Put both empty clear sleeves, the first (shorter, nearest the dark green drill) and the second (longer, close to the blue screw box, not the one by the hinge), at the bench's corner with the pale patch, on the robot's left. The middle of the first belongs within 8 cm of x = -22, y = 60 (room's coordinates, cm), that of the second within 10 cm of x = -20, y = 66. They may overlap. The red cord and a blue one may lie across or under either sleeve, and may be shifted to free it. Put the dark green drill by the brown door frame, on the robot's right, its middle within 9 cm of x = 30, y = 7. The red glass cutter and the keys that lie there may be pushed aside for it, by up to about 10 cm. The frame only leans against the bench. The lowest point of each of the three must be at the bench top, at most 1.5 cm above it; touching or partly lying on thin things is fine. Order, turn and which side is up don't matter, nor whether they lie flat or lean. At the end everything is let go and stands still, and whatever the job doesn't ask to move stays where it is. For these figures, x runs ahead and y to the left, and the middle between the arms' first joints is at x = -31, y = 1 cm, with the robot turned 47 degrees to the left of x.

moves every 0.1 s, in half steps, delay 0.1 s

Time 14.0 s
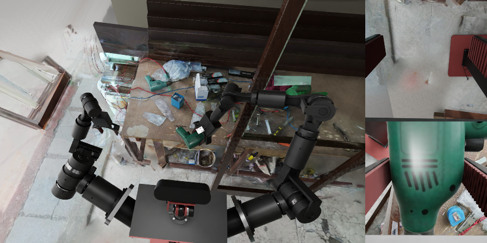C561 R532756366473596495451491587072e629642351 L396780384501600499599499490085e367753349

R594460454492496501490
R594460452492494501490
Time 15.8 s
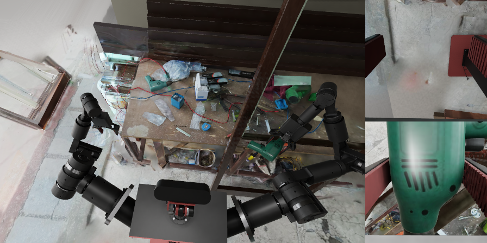C561 R627741350482597482427499568072e686704324 L396780384501600499599499490085e367753349

R553500576506488499490
R542500591506488498490
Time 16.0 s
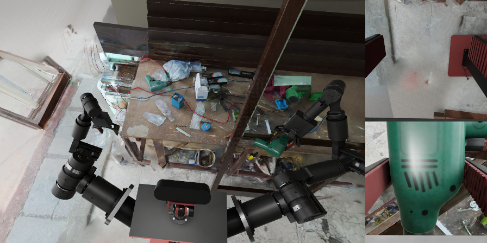C561 R634742356482597483423497563072e685705325 L396780384501600499599499490085e367753349

R531500602506488498490
R523500604506488498490
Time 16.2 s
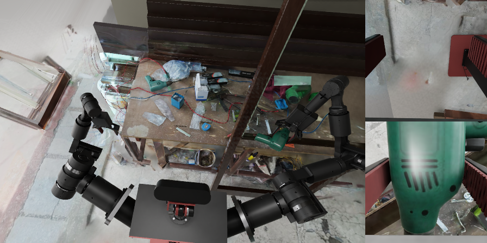C561 R637742366483597484419495559072e685700326 L396780384501600499599499490085e367753349

R519502607506490496490
R521500607506488496490
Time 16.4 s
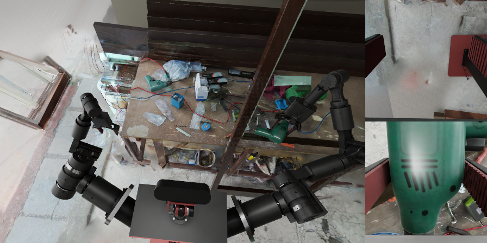C561 R639742377484598486416494554072e684690327 L396780384501600499599499490085e367753349

R521500605506488496490
R523502604504488496490
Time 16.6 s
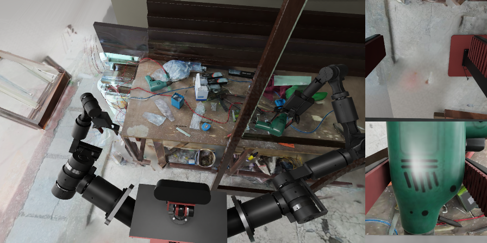C561 R640742388484598488413492549072e681677330 L396780384501600499599499490085e367753349

R518512595504488496490
R511524583504490496490
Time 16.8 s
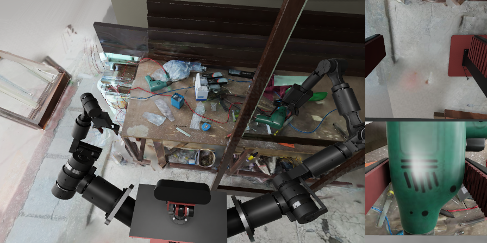C561 R642742399485598489411491544072e675667334 L396780384501600499599499490085e367753349

R501548560500492498490
R496564547498494500490
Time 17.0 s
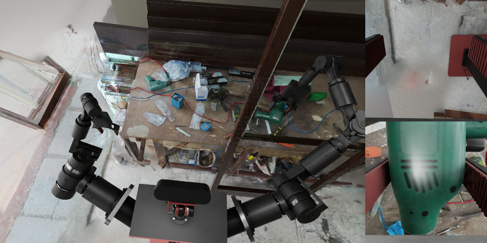C561 R643745407486599490409491540072e670664339 L396780384501600499599499490085e367753349

R490588523496494500490
R485600509496494500490
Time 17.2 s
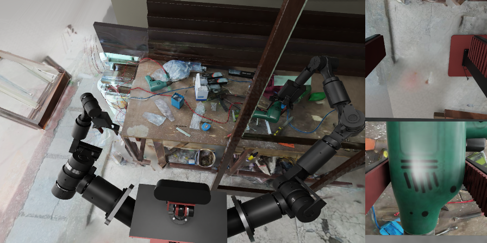C561 R642752412486599490408491538072e666665343 L396780384501600499599499490085e367753349

R482606500494494502490
R480606498494496502490
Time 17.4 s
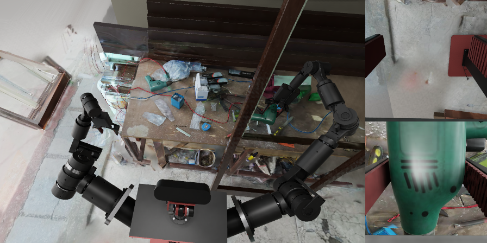C561 R640765413486598488407491536072e665669346 L396780384501600499599499490085e367753349

R479604492494496502490
R479600488494494502490
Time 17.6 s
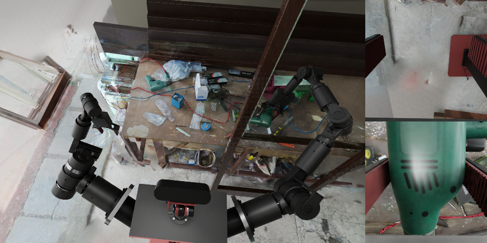C561 R638773413485598487407490535072e664672347 L396780384501600499599499490085e367753349

R480588474492496505490
R479574466492498505490
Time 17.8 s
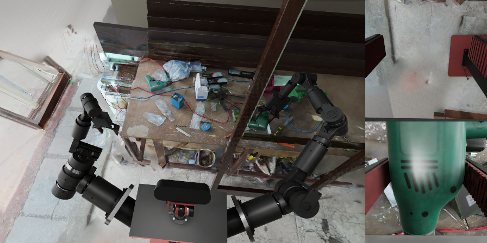C561 R636783412484598485406490534072e663676349 L396780384501600499599499490085e367753349

R480562456494498504490
R480558450495496506490
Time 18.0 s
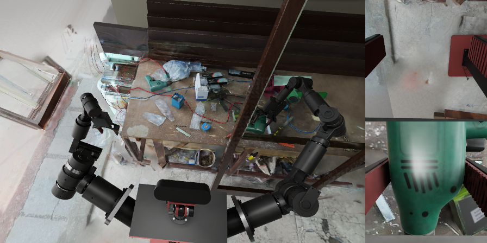C561 R633791408482597483406488533072e665679349 L396780384501600499599499490085e367753349

R480552452495496506490
R482550455494498504490
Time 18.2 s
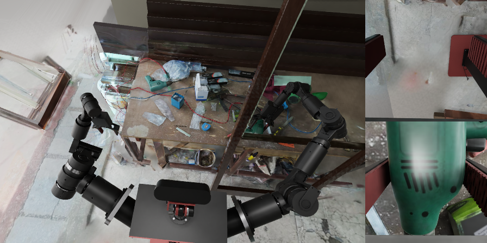C561 R631795404481596481406487532072e666680348 L396780384501600499599499490085e367753349

R489542471
R497534484
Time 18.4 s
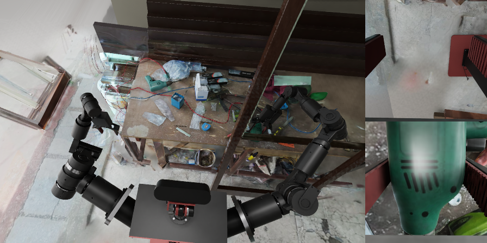C561 R630800400479596480406486531072e667682347 L396780384501600499599499490085e367753349

R499528492
R499526494
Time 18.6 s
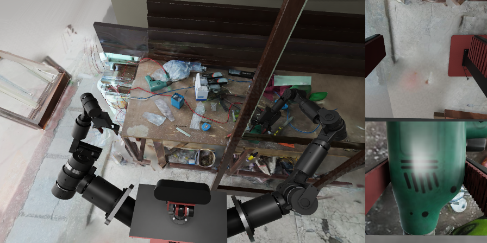C561 R630803399479596480406486532072e667683347 L396780384501600499599499490085e367753349

R500516496
R500506498
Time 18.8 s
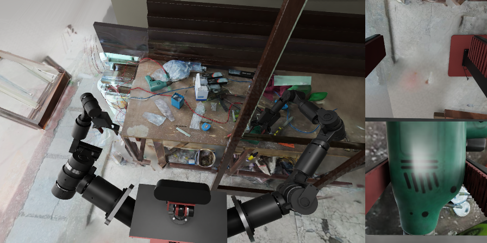C561 R630805399479596480406486532072e667684347 L396780384501600499599499490085e367753349

hold
hold
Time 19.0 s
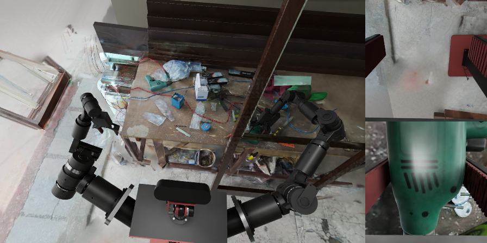C561 R630806399479596480406486532072e667684348 L396780384501600499599499490085e367753349

hold
hold
R500500498498500500514
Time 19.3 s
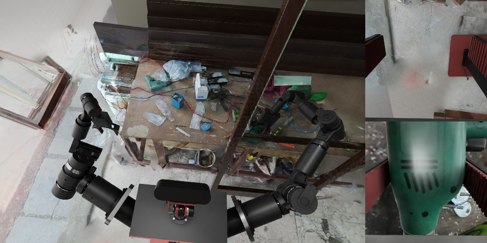C561 R630806399479596479406486532072e666684348 L396780384501600499599499490085e367753349

R500500498498500500514
R500502498500500500514
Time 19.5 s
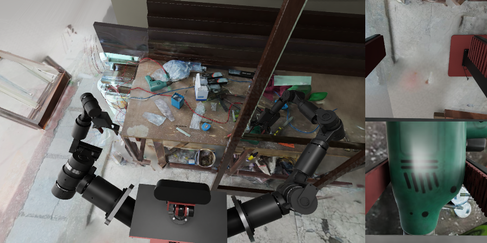C561 R629805399478595479406486532077e666685348 L396780384501600499599499490085e367753349

R502502500500500500509
hold
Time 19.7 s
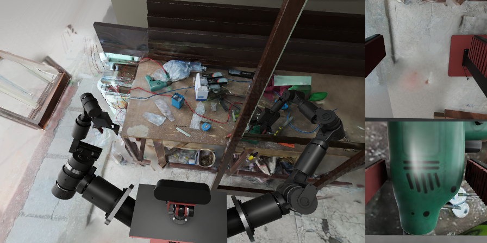C561 R629805399478595479406486532084e666685348 L396780384501600499599499490085e367753349

hold
hold
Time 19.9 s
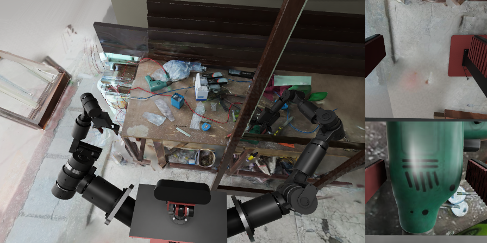C561 R629805399478595479406486532084e666685348 L396780384501600499599499490085e367753349

hold
R504482504
R509462507
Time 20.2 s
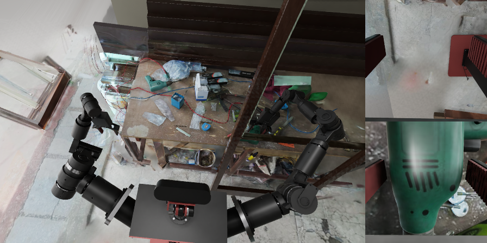C561 R629805399478595479406486532084e666684348 L396780384501600499599499490085e367753349

R515434517
R520414520
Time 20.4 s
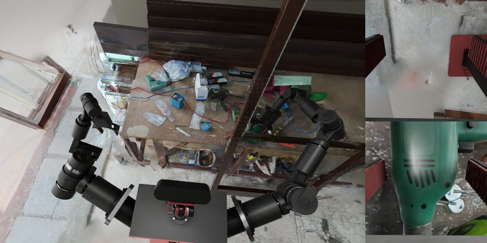C561 R630798400478595478406486532084e666682348 L396780384501600499599499490085e367753349

R520400524
R520396522
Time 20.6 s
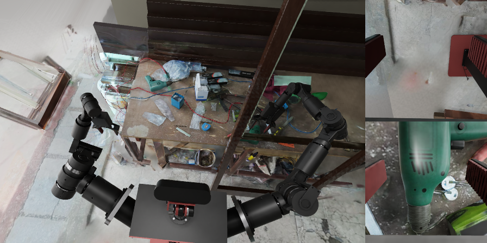C561 R632788402478595478406486532084e667680347 L396780384501600499599499490085e367753349

R514418519
R509442513
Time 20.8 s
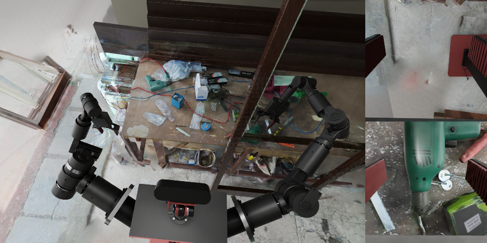C561 R633781404478595478406485532084e666678347 L396780384501600499599499490085e367753349

R505470508
R502490504
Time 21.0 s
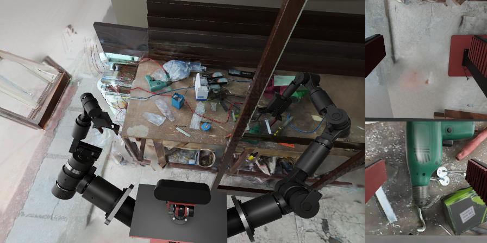C561 R634775405478595479406485532084e666676347 L396780384501600499599499490085e367753349

hold
hold
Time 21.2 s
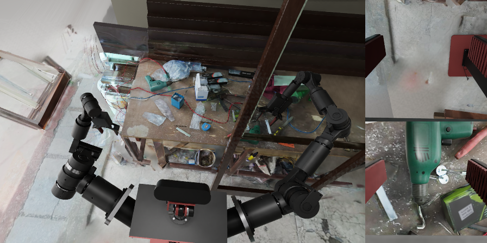C561 R634775405478595479406485532084e666676347 L396780384501600499599499490085e367753349

hold
L513502509502502500500
L526504520504504500500
L549508538508506497492e487480513
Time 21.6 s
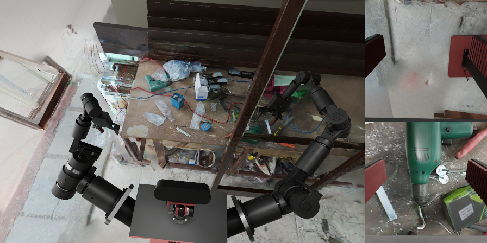C561 R634775405478595479406485532084e666676347 L397780386501600500599499489085e367752349

L568510550512508497492e489476517
L577510558514510499486
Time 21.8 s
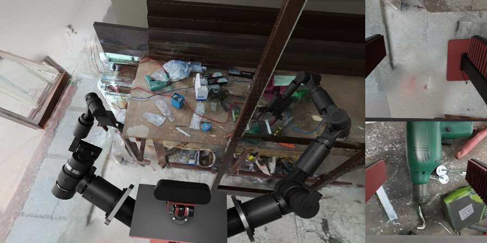C561 R634775405478595479406485532084e666676347 L404781390503600503599498486082e367751351

L586512563516510497492
L592514566516510497488
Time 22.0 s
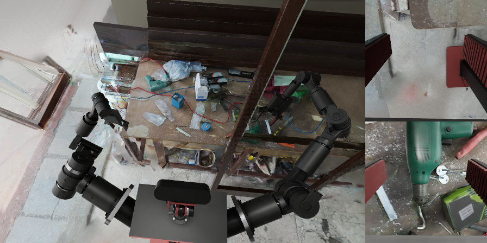C561 R634775405478595479406485532084e666676347 L414782398504599510598498482071e369749354

L592514566514510497492
L592512566514510497487
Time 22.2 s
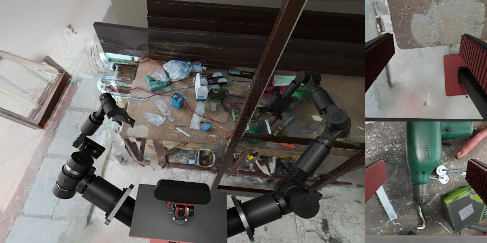C561 R634775405478595479406485532084e666676347 L421784403505599513598498479067e373749355

L592512564516510497492
L592512564516510497487
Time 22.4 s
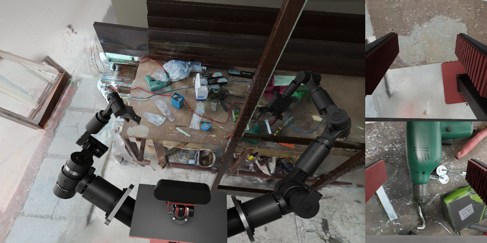C561 R634775405478595479406485532084e666676347 L430785410507598518597498476060e377749358

L592512564516510497492
L585512561514510497489
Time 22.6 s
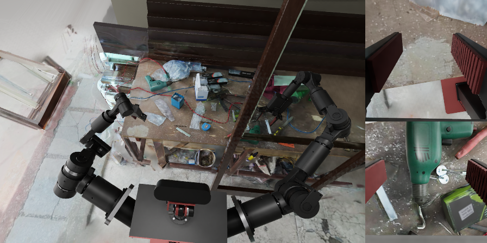C561 R634775405478595479406485532084e666676347 L442786418509596525596498471049e382748360

L579512556512510497494
L560508541510506497492
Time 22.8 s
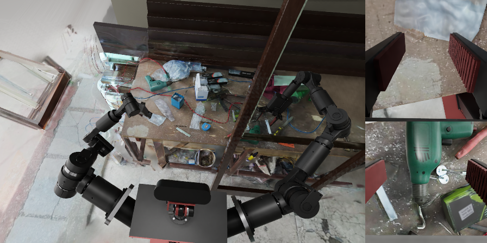C561 R634775405478595479406485532084e666676347 L450788424511595529595498468044e386748361

L541504529508504499500
L521502514
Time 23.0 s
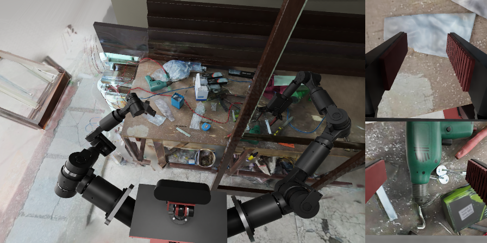C561 R634775405478595479406485532084e666676347 L454788427512594531594499467042e388747362

L506502503
hold
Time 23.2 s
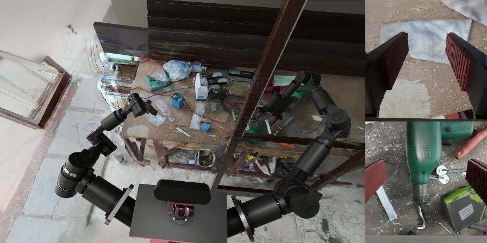C561 R634775405478595479406485532084e666676347 L455788428512594532594499466042e389747362

hold
L502516506
L503534512
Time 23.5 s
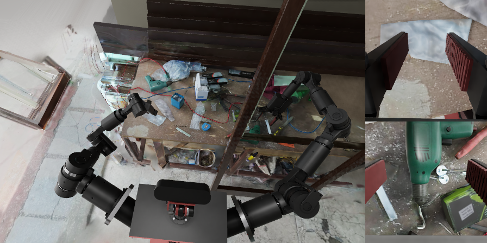C561 R634775405478595479406485532084e666676347 L455788428512594532594499466042e389747362

L505560516
L506578520498500498500
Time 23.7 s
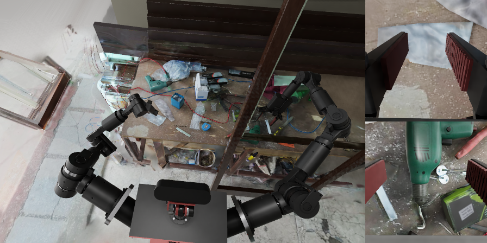C561 R634775405478595479406485532084e666676347 L456794431513594533594499466042e388749361

L503570512
L501552506
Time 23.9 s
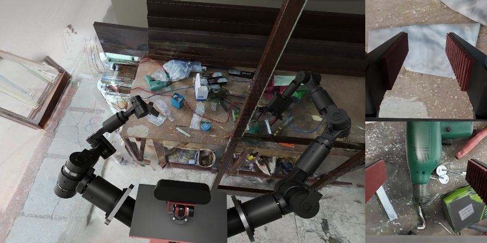C561 R634775405478595479406485532084e666676347 L457800432513594532594498466042e388750359

L500540502
L500534500
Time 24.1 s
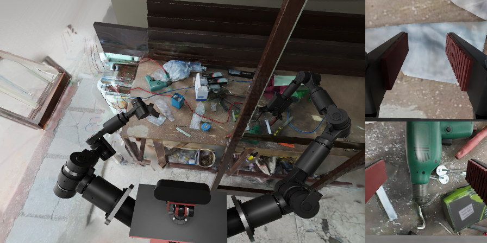C561 R634775405478595479406485532084e666676347 L457804433514594532594498466042e388751358

L483522487
L468508477
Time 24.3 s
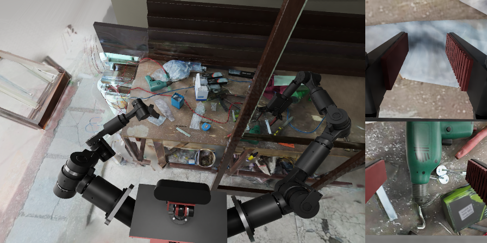C561 R634775405478595479406485532084e666676347 L457807433514594532594498466042e387752357

L451504464
L440506457
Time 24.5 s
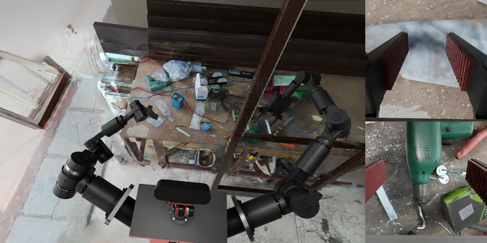C561 R634775405478595479406485532084e666676347 L454807430514593533594498466042e383754354

L436506455
L434506453
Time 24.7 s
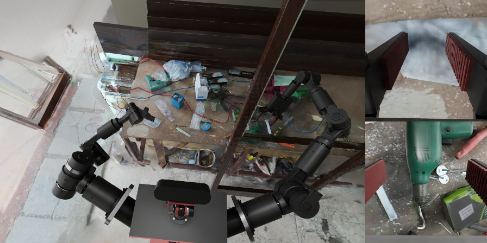C561 R634775405478595479406485532084e666676347 L448807426515593533594498465042e378755351

L432506452
L432506452
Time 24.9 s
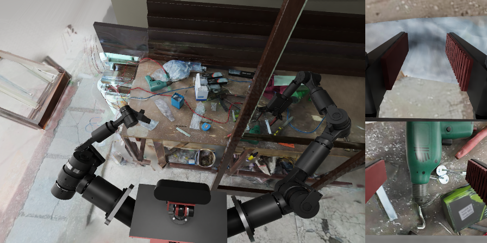C561 R634775405478595479406485532084e666676347 L440807421514593533594498465042e371756345

L440506459
L451506466
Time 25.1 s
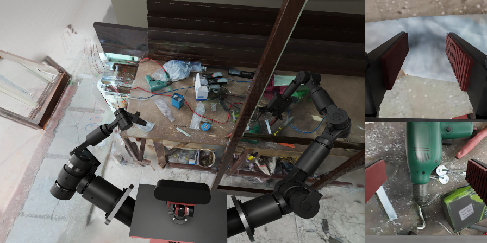C561 R634775405478595479406485532084e666676347 L436807418514593533594498466042e367756342

L472488478
L487470487
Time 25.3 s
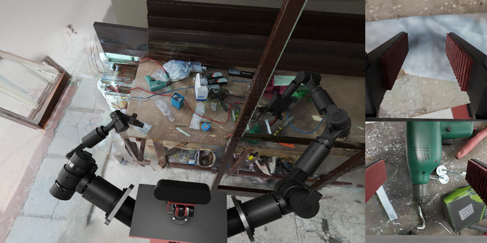C561 R634775405478595479406485532084e666676347 L431807415514594532594498466042e363756339

L495442490
L497422492
